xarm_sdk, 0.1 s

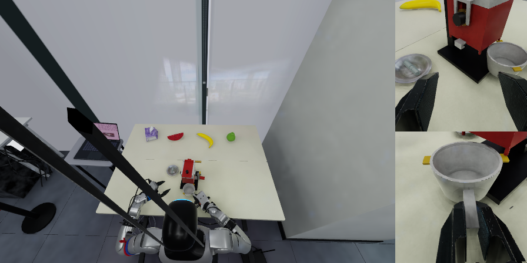R 248 -20 34, 65 66 -38, 71 -70 -2, 10. L 283 155 108, 61 -74 -29, -77 -64 1, 59. Camera -76 -66 1005, 67 3 -74, 1 -100 -3
right.set_servo_cartesian([247.8, -20.2, 34.1, -177.2, -67.6, 42.7])
right.set_gripper_position(104)
left.set_servo_cartesian([282.7, 154.8, 107.8, 178.0, -73.4, -48.2])
left.set_gripper_position(612)

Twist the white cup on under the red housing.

right.set_servo_cartesian([255.6, -20.5, 33.1, -175.6, -67.5, 41.0])
right.set_gripper_position(74)
left.set_servo_cartesian([282.7, 154.6, 108.1, 178.2, -73.4, -48.3])
left.set_gripper_position(621)
